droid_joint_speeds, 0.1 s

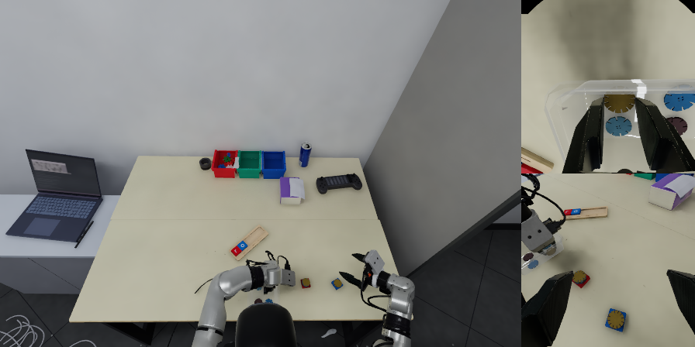R joints -11 -63 -23 17 32 27 78, 289 -289 157, 60 68 -41, 71 -69 -11, 84. L joints -98 7 -97 23 -56 63 -33, 275 -24 18, 4 -1 -100, -100 6 -4, 27. Camera -48 17 1029, 65 -2 -76, -3 -100 0

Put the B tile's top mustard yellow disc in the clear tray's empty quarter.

[0.00, 0.00, 0.00, 0.00, 0.00, 0.00, 0.00, 0.00, -0.01, 0.00, -0.01, 0.02, 0.00, -0.02, -0.04, 0.72]
